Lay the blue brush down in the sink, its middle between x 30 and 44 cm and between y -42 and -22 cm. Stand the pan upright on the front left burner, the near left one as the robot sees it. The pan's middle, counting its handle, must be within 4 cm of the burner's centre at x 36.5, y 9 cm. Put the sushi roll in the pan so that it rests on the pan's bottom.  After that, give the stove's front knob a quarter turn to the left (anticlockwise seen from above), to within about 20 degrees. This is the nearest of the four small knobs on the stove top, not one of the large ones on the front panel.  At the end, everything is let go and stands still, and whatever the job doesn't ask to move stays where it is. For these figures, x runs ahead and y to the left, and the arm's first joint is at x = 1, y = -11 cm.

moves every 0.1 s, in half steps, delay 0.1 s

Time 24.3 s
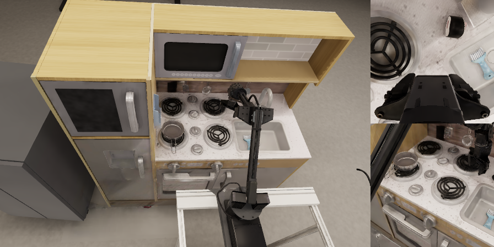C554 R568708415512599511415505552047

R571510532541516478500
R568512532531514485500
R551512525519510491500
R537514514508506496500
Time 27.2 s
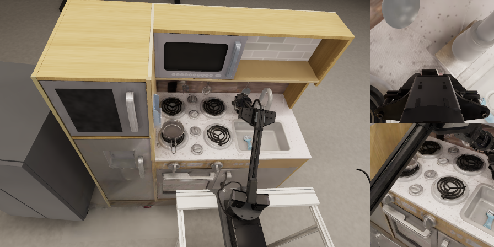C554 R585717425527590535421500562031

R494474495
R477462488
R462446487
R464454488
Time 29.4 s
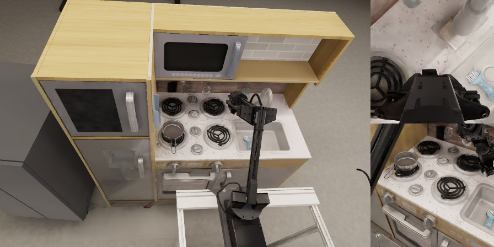C554 R571708415525593528427499568031

R379478438493512517490
R374478442491512518490
R370480444486512519490
R368480453486514519490
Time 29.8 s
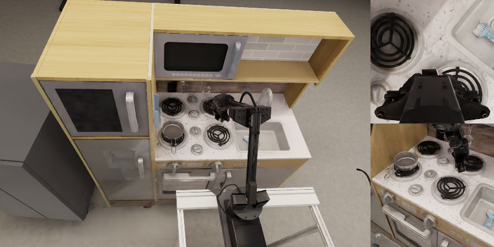C554 R549705402517597517437497577031

R369482456486514519490
R366486459484512518490
R367486465487510515490
R371492470491508513490
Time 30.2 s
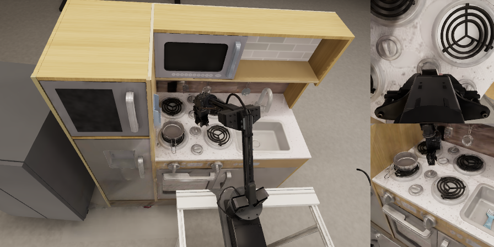C554 R526701394507600505448499586031

R375498471492504511490
R396516476492502507490
R414528482495500504490
R449544488
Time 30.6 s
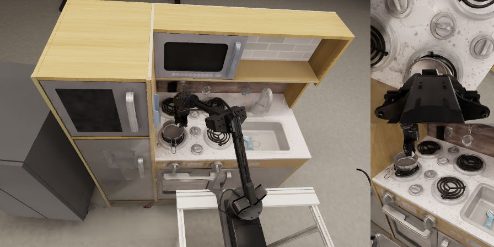C554 R507702390502600501452500588031

R475554494
R491550498
R496540505
R496520505500502503514
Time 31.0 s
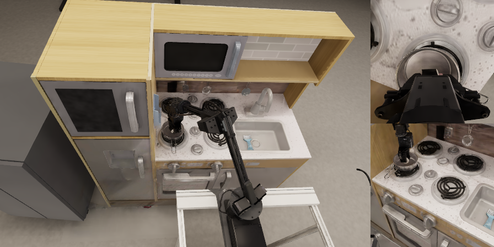C554 R504710388503600498451503587031

R496510505500502503512
R495502506502502504510
R496502505
R498504506
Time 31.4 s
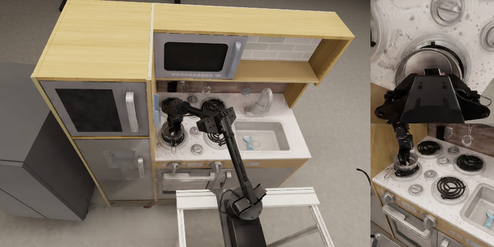C554 R504711388503600498451503587041

R498504506
R498502503
hold
hold
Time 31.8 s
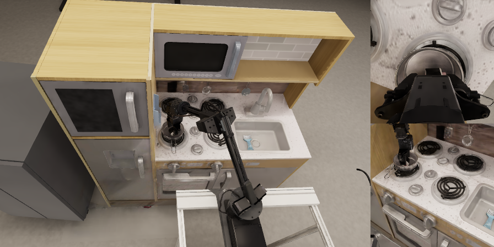C554 R503711389502600499451502587041

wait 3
R503484500
R506470499
R515454493500502500500
R522440491500504500500
R551462471498516499494
R579488454498526499494
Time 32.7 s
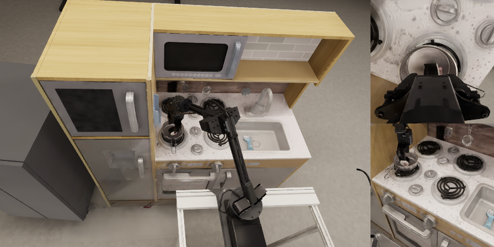C554 R507704386501600499454502589040

R602508439498534499490
R612508436502538501493
R592524449502526501495
R568538465500516500500
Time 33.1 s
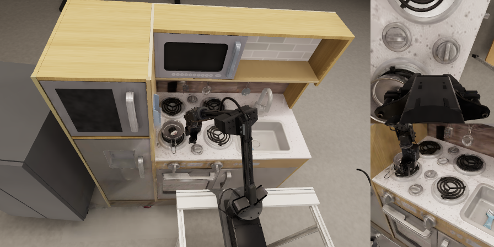C554 R525708374501600499473501596030

R543538479498508499500
R526530485
R513516492
R508508493
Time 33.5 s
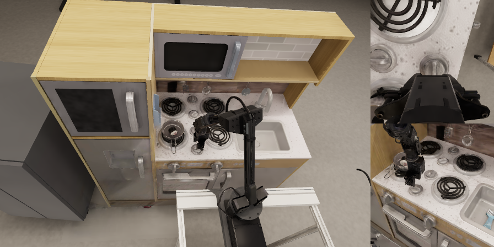C554 R530713372501600500477500597029

R505502496
R505502496
R505502496
R505502496
R504502495
hold
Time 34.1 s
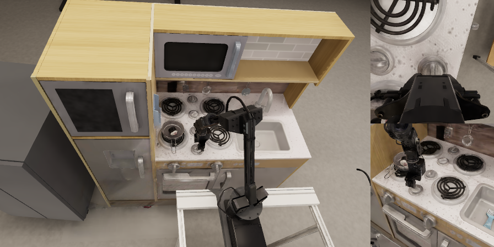C554 R530713372501600499477501597029

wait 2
R500508500
R500520503
R499524504500500500494
R499524504500500500494
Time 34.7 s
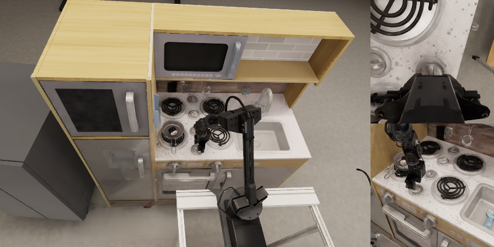C554 R531716371501600498477502597027

R496514505500500500474
R496504505502500501476
R498500503500502500489
R497500500500500500491
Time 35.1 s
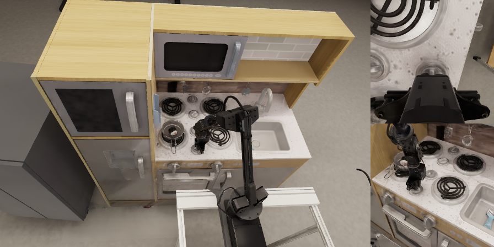C554 R531718372501600499477501597010

R499500502500500500491
R499500502500500500491
R499500502500484500491
R499498502500466500491
R499498502500440500491
R497500500500418500491
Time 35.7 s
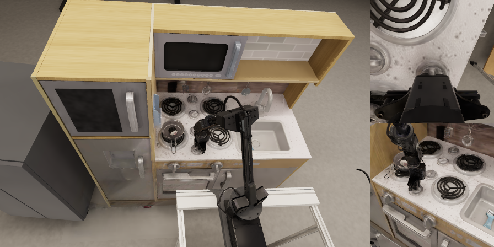C554 R531718372501600499452501588010

R497500500500412500491
R497500500500410500491
R498500499500410500491
R499500502500412500491
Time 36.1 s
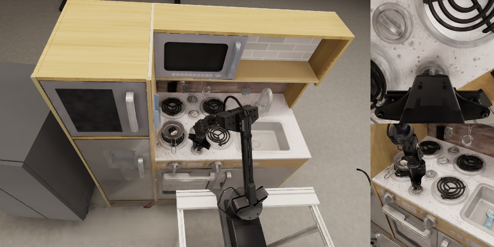C554 R530718372501600500408501538010

R497500500500416500491
R498498499500420500491
R498498499500444500491
R498500499500466500491
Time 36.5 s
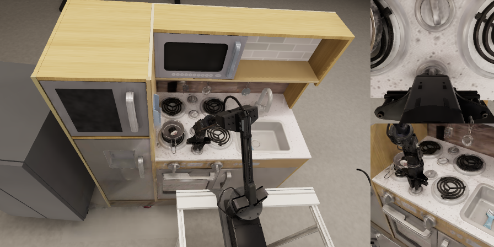C554 R530718371501600500401501485010

R500500500500484500491
hold
hold
hold
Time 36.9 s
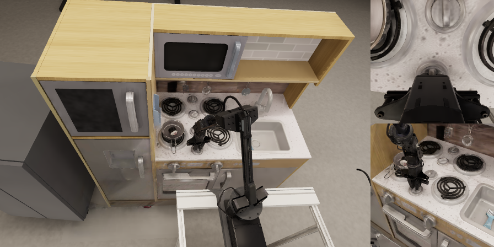C554 R530718371501600500403501478010

hold
R498500499500500500514
R498500499500500500511
R498500499500500500509
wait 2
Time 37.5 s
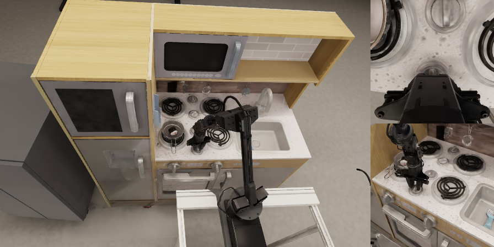C554 R530718371501600500403501478020

hold
R502482501500500500506
R501466498500500500506
R501438498500500500515
R500418500502500501513
R499430502504500501511
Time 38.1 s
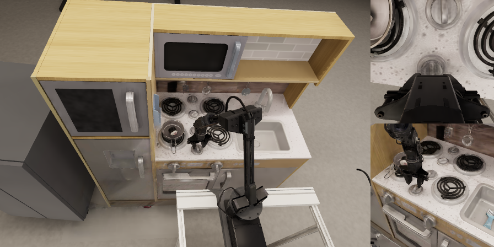C554 R530709370501600498403501478037

R498450503504500501505
R501476498
R500488500
R501496498
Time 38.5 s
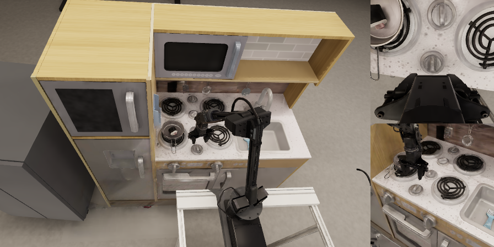C554 R530703371501600499402500478041

R500496500
hold
R501496498
hold
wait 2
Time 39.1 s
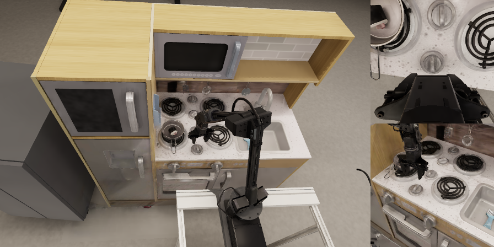C554 R530703371500600500402500478041

hold
hold
hold
hold
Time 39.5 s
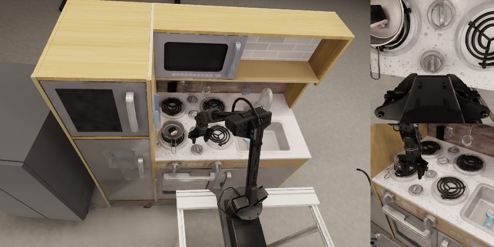C554 R530703371500600499402500478041

hold
hold
hold
hold
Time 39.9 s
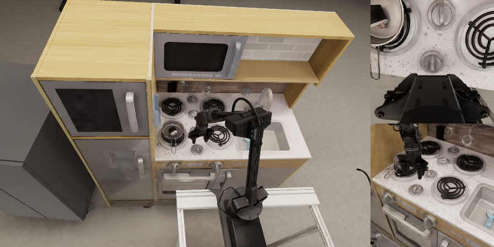C554 R530703371500600499402500478041

hold
hold
hold
hold
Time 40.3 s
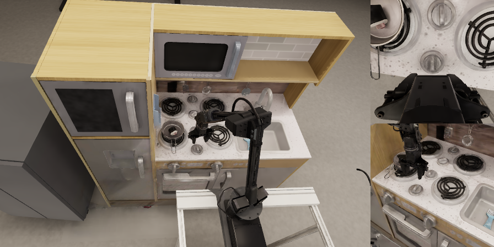C554 R530703371500600499402500478041

done
